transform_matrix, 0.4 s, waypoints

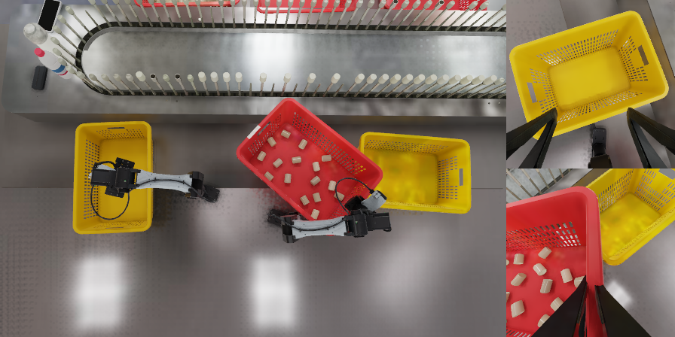R 181 -433 337, 60 -15 -79, -38 -92 -11, 9. L -59 507 320, -3 48 -88, 100 7 1, 98. Camera -1 -17 1532, 13 2 -99, 33 -94 2
right matrix: 0.708 -0.377 0.597 0.181 -0.364 -0.919 -0.149 -0.433 0.605 -0.111 -0.788 0.337; gripper: 0.009
left matrix: -0.064 0.998 -0.025 -0.059 0.874 0.068 0.482 0.507 0.482 0.009 -0.876 0.320; gripper: 0.098

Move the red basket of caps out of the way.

right matrix: 0.631 -0.403 0.663 0.182 -0.418 -0.897 -0.147 -0.429 0.654 -0.184 -0.734 0.358; gripper: 0.000
